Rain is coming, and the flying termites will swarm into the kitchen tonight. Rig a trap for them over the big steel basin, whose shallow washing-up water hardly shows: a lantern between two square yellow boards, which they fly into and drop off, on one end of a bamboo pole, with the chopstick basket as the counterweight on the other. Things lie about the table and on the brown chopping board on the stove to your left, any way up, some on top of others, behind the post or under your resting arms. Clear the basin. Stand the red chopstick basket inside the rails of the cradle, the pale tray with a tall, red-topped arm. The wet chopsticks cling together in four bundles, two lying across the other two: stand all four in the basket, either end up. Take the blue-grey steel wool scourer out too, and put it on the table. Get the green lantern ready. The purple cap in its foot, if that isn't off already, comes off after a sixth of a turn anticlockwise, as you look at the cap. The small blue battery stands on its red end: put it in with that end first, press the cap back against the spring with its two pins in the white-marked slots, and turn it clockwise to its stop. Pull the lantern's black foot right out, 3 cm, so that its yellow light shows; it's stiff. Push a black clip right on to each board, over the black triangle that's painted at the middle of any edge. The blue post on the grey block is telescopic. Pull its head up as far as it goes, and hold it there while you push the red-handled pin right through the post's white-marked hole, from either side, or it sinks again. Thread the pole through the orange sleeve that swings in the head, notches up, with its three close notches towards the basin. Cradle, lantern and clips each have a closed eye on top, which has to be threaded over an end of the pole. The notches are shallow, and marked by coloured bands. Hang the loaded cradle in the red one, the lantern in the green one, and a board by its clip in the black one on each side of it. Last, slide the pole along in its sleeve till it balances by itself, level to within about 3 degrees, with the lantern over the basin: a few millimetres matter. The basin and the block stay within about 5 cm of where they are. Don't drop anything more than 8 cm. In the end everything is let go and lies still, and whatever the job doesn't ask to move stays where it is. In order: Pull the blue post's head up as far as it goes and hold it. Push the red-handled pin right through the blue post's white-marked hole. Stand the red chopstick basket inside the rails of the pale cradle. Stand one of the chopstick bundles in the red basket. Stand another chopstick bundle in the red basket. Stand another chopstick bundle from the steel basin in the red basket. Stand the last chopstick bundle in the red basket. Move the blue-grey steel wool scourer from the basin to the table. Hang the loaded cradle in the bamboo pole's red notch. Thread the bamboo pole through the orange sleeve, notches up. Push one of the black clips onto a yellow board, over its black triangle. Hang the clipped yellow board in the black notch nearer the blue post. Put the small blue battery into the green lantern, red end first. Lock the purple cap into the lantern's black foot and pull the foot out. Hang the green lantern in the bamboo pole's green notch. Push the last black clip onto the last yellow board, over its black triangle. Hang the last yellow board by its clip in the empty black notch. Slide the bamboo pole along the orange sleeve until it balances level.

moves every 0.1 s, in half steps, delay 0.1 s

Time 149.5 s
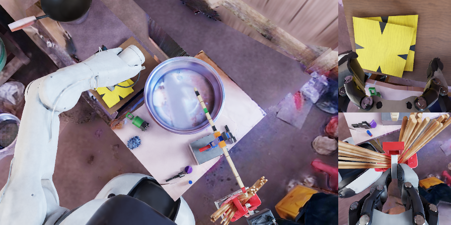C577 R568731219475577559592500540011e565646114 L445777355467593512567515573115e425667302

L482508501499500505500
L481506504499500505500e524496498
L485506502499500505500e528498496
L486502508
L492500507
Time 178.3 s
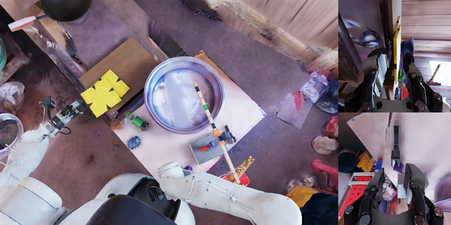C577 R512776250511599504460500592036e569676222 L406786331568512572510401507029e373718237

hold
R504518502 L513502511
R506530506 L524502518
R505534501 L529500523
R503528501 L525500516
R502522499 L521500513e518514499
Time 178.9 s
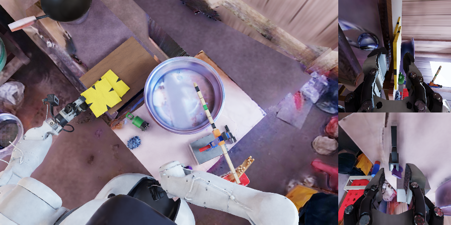C577 R513782251512599505460500592036e569679222 L410786335568512572510401507029e375720238

R502516499 L518500511e520514498
R500514500 L511496515
R500514500 L509496516
R502516499 L510500513
R502516499 L510502510
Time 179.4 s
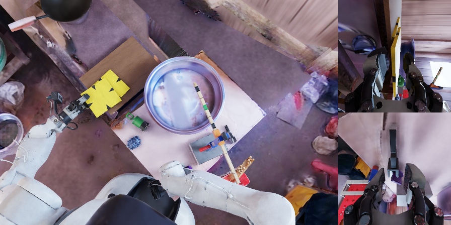C577 R514785251512599505460500592036e568682222 L413786338568512572510401507029e378722239

R501508497500500500464 L507502505499500498472
R499502498500500500464 L504502502499500498472
R499500498500500500477 L501502502500500500484
R499500498500500500480 L500504500498500501493
R499500498500500500480 L499504498498500501493
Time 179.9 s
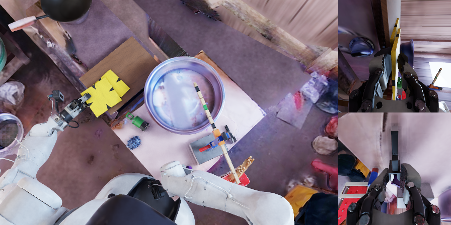C577 R514786251512599505460500592021e568682222 L414786338568511572509401507008e378721239

R499500498500500500480 L499504498498500501493
L499504498
L499504498
L499504498
L499504498
L499504498
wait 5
R496470500 L499474498
R492440498 L499444498
R485412511500504512490 L503420498505502501494
R480404518498510520490 L510410501507504500495
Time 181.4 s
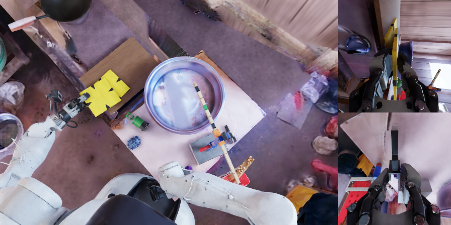C577 R512777250509600503461501592021e570678221 L414780338568514572511401509006e373718235

R481410527498514524490 L529424502514506508495
R478420526499514526490 L545442502521508516495e490490478
R485436522499512522490 L547458498520510514495e500500484
R483438523499512522490 L546454504520508511495
R482432524496514525490 L549452502523508512495
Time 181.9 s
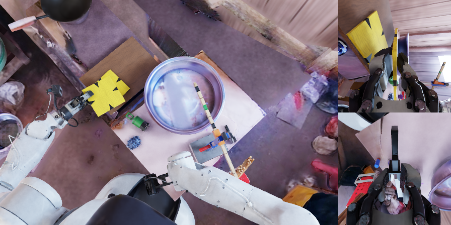C577 R506759254488599499472497596021e576669216 L423770336571516568525403496006e368714229

R487438526497512523490 L548454500522508510495
R486430531498514524490 L552446493527510510495
R480416534495518531490 L561436486532514512495
R481406543497520534490 L563422473536516507495
R484408544497520534490 L557418463537516504495
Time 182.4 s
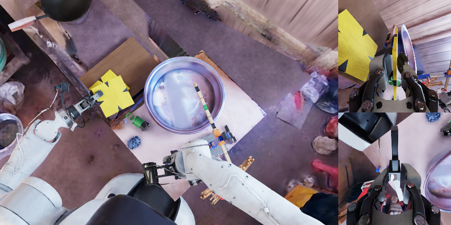C577 R500740260463593497487498599021e580664211 L436759333577510563536412470006e368713226

R483408542494520533490 L551418452536516502495
R484408544494520533490 L547414445538518501495
R483410547497520534490e509504488 L546412439537518497495
R485412546497520534490e507510489 L544412436536518495495
R485414546495520535490 L544414431535520493495
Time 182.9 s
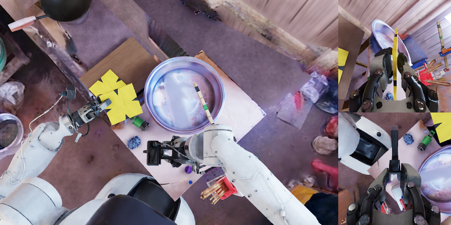C577 R495720269439579500502502600021e583662208 L447744320585497553533425442006e367712220

R484416548495520535490 L544412431534520492495
R485418550494520533490 L548414435533522490495e495492491
R486420552494520533490 L551412441533522490495e491492505
R487420554495520535490e497524506 L562418448532526488495
R487422554495520535490e496532509 L568420458531526487495
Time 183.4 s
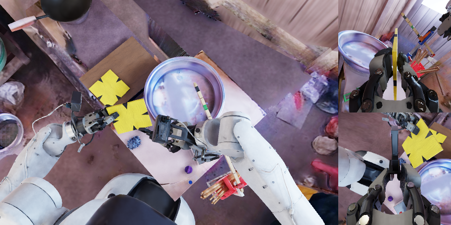C577 R490697282417554510519512597021e583664208 L460725302593479530515446417006e368712218

R484424553493518536490 L569420467530526485495e503516558
R484424553493518536490 L567420468529528483495e498510573
R494454533496512521490 L559432466524530486495
R500486512500504504490 L548442470521524488495
Re498514501 L535454477517520490495
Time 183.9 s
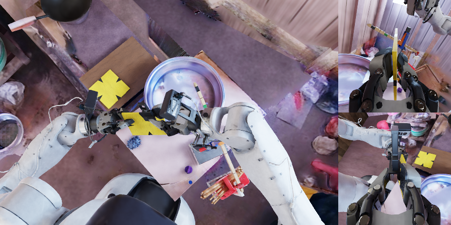C577 R488684291408536518526522594021e581668210 L475710295594467504491465407006e369715230

Re498514501 L521466484509512492495e486484552
R500496500 L517474486508512493495
R501496502 L518474483508512493495
L515470487509510492495e496488541
L512474489508510493495e488480544
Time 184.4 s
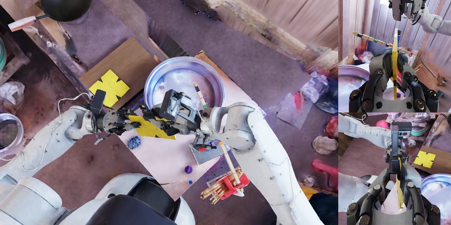C577 R488684291408536518527521594021e581669210 L480705291592462493482473405006e369714240

L512480489505510497495
L510480490504508495495
L508478491506506494495
Re498514501 L508478491506506494495e492478539
Re498516501 L507478492503506494495e486468547
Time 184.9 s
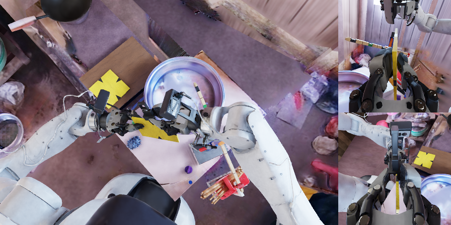C577 R488684291409536518526521594021e581670210 L483702290591460487477478405006e368711246

L505488493503506498495
L502490496
L499488498
L499488498
L499488498
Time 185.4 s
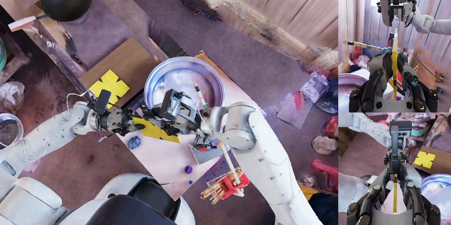C577 R488684291408536518527521594021e581671210 L483702289591461485475479406006e366708251

L499488498
L499490498
L499494498
L500496500
hold
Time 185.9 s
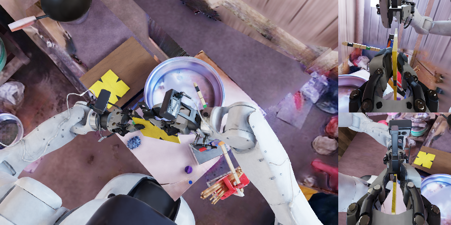C577 R488684291408536518527521594021e581671210 L483701289590460484474479406006e366708251

hold
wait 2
R499506498498502501490
R500512496497504499490
R500510496
R500510496496502498490
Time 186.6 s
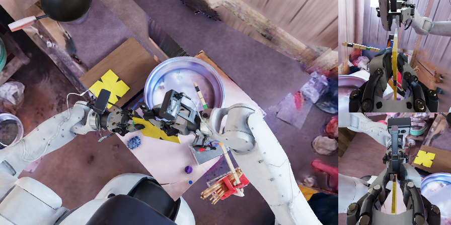C577 R488685291409537519528522593021e582672210 L483701289590460484474479406006e366708251

R499512494
R500510493499502498490
R501504497
hold
hold
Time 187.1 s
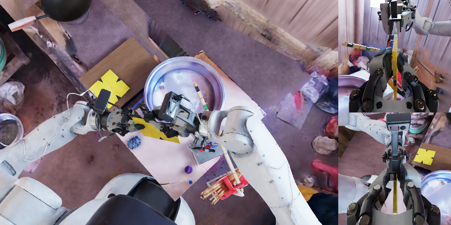C577 R488687290410538520530523593021e582672209 L483701289590460484474479406006e366708251

hold
R500500496504500502490
R500502496508502507490
R500502496506500506490
R500502496
hold
